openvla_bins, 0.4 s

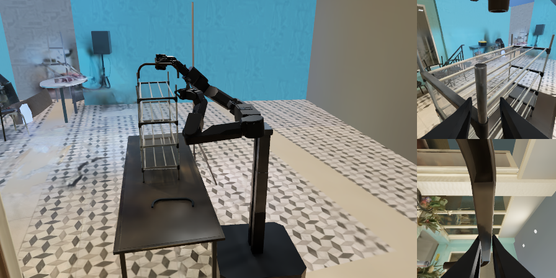R -328 -484 2015, -13 34 -93, 2 -94 -35, 13. L -205 -312 2088, -79 -22 57, 61 -26 75, 34. Base. Camera 1074, 0 -94 -34

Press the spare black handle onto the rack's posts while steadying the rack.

113 145 134 128 131 123 0 119 131 136 131 131 124 81 128 128 129
